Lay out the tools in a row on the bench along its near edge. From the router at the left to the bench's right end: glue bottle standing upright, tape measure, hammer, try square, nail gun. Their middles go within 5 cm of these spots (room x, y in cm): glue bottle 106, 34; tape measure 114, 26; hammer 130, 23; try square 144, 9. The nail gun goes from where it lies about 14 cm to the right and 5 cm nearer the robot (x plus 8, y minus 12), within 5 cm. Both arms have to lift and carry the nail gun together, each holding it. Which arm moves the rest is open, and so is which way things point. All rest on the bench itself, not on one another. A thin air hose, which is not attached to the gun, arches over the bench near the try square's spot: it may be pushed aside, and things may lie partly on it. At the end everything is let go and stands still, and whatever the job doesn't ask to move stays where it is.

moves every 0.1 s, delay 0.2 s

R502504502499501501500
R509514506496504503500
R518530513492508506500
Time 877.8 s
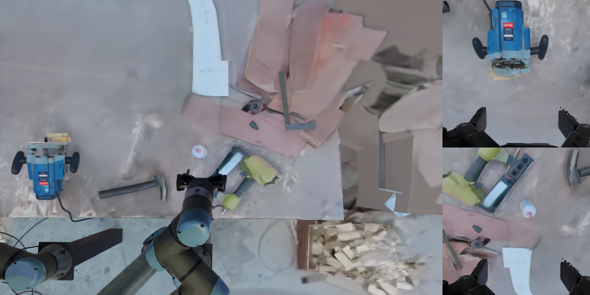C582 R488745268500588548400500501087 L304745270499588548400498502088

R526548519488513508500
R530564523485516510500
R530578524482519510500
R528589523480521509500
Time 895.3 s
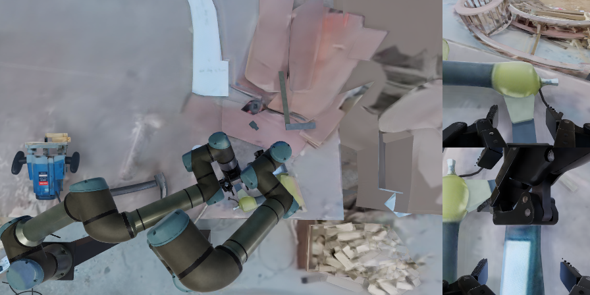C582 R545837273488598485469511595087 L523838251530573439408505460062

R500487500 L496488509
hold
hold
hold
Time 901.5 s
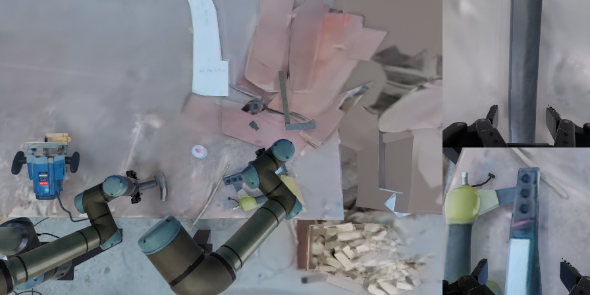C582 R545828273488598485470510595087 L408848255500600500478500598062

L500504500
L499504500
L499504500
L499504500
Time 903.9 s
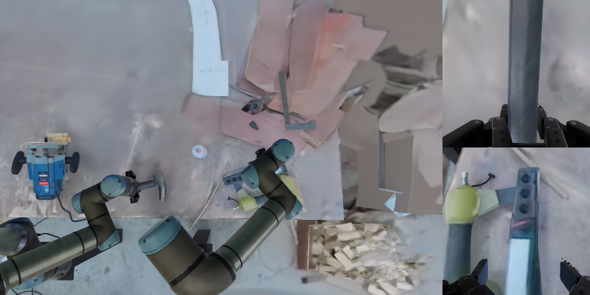C582 R545828273488598485470510595087 L408843255500600500478500598036

L503500502500496500490
L507500503500492500490
L510501505500486500490
L514501506500483500490
L517501507500479500490
L520501508500477500490
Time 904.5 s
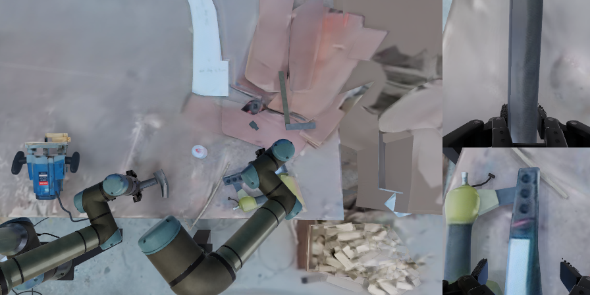C582 R545828273488598485470510595087 L411843257500600500467500595036

L521502509500474500490
L523503510500472501490
L524503510500470501490
L525503510500470500490
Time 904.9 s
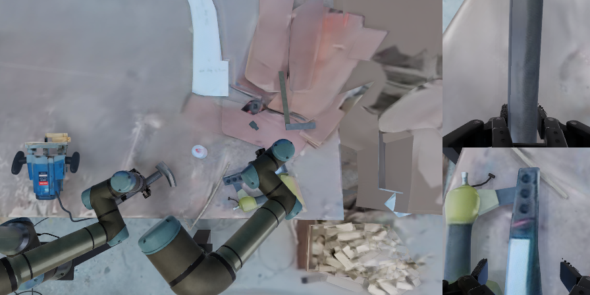C582 R545828273488598485470510595087 L418843260500600500441500581036

L524504510500470500490
L524504510500470500490
L523504510500471500490
L522504509500472500490
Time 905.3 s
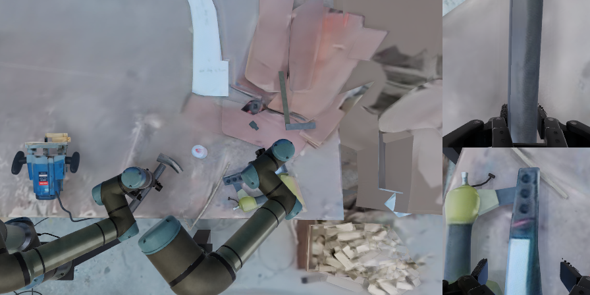C582 R545828273488598485470510595087 L426844263500600500416500554036

L520505508500475500490
L519505507500477500490
L515504506500480500490
L513503505500483500490
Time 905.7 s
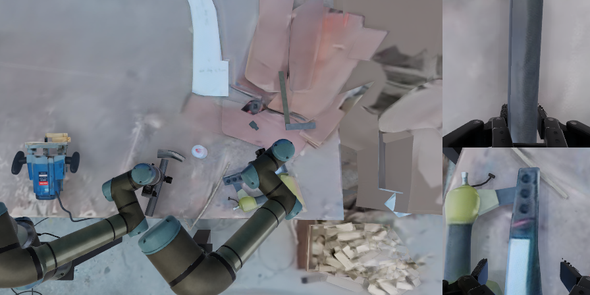C582 R545828273488598485470510595087 L434845267500600500403500522036

L509503504500488500490
L506503502500493500490
L503502501500497500490
hold
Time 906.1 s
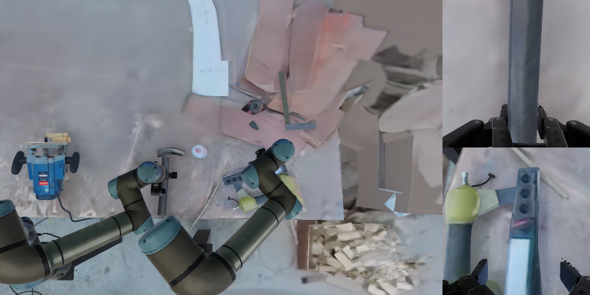C582 R545828273488598485470510595087 L438846268500600500400500503036

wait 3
L500501500
L500502500
L500503500
L499504500
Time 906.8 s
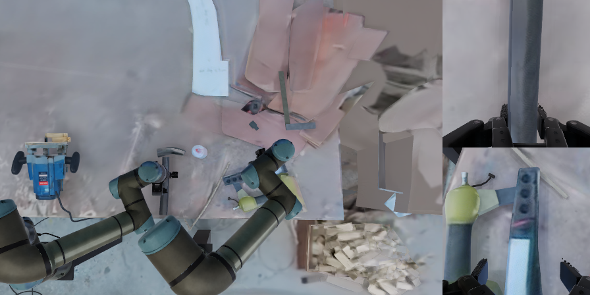C582 R545828273488598485470510595087 L439847269500600500400500501036

L499504500
L499504499
L499504499
L499504499
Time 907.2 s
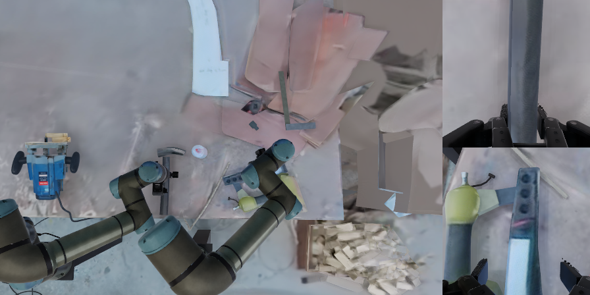C582 R545828273488598485470510595087 L439848269500600500400500501036

L499504500
L499503500
L498503500
L498503500
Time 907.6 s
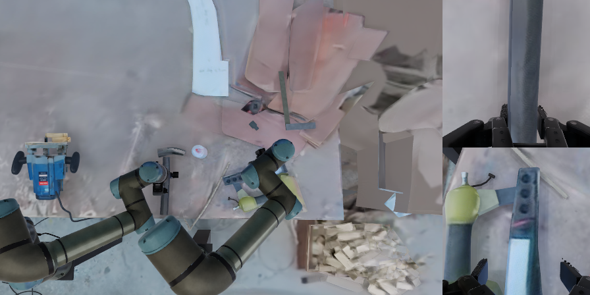C582 R545828273488598485470510595087 L439849269500600500400500501036

L498504500
L499503500
L499502500
hold
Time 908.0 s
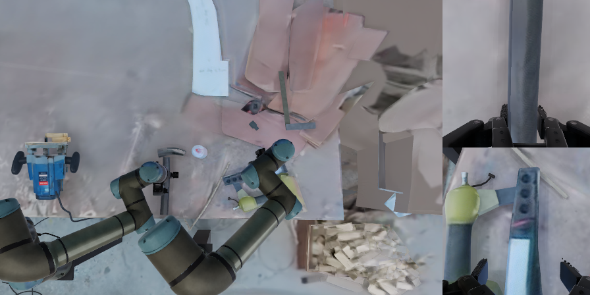C582 R545828273488598485470510595087 L439850269500600500400500501036

hold
hold
L499500500500500500529
L499500500500500500529
L499499500500500500529
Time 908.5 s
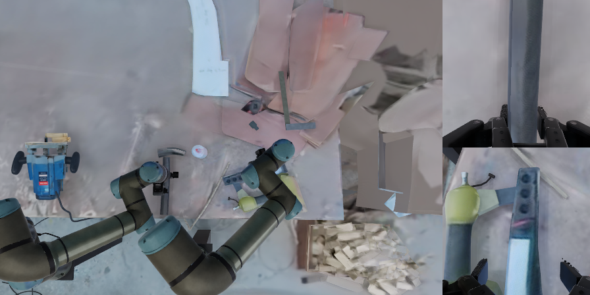C582 R545828273488598485470510595087 L439850269500600500400500501036

L500499500500500500520
L500479500500500500507
L500460500
L501443500
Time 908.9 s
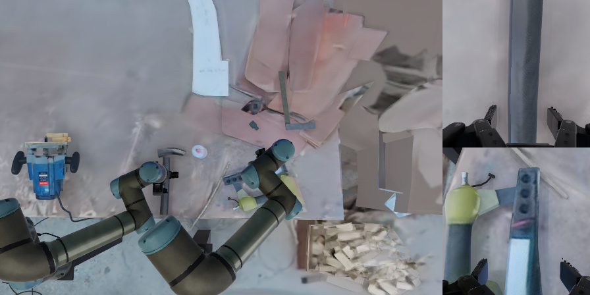C582 R545828273488598485470510595087 L439849269500600500400500501064

L501444500
L501444500
L501444500
L501463500
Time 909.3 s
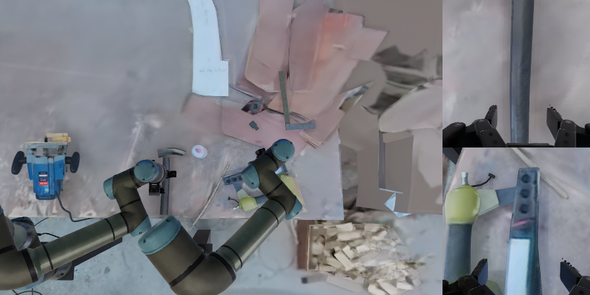C582 R545828273488598485470510595087 L438832268500600500400500501064

L501483500
hold
hold
hold
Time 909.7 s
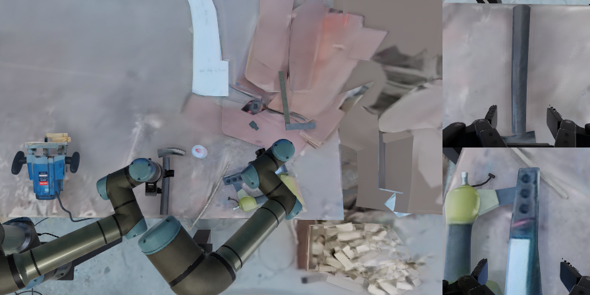C582 R545828273488598485470510595087 L439820269500600500400500501064

L491485509
L483470518
L484472517
L493487508
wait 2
